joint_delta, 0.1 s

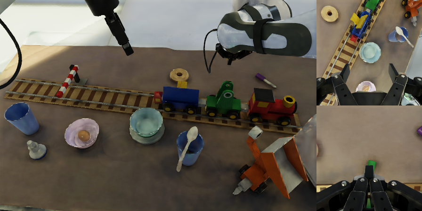R joints 12 26 6 -90 -11 127 30, 701 -193 148, 22 -3 -98, -8 -100 2, 2. L joints -17 2 -5 -96 -21 98 51, 523 149 324, -8 -34 -94, -90 -37 22, 79. Camera 9 2 705, 63 8 -77, 9 -100 -3

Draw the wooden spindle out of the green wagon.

R486551508559539437511541 L496522493495518535566499
